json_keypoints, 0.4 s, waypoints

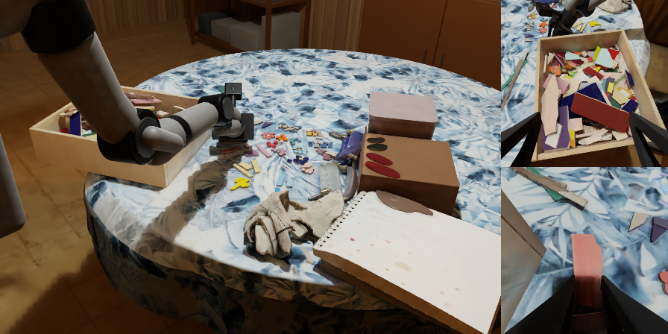R 599 40 13, 53 56 -64, 72 -69 0, 26. L 354 324 251, 26 -75 -61, -95 -32 -1, 89. Camera -146 -783 605, 59 61 -53, 72 -70 1
{"right": {"points": [535.1, -26.9, 89.8, 582.2, 56.0, 13.4, 615.3, 24.5, 13.3]}, "left": {"points": [322.4, 413.9, 324.1, 302.0, 306.4, 250.5, 405.4, 341.9, 251.2]}}

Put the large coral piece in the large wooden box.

{"right": {"points": [534.5, -28.2, 96.8, 590.0, 46.0, 20.0, 604.5, 32.3, 19.7]}, "left": {"points": [322.5, 413.9, 324.0, 302.0, 306.4, 250.4, 405.4, 341.7, 251.1]}}
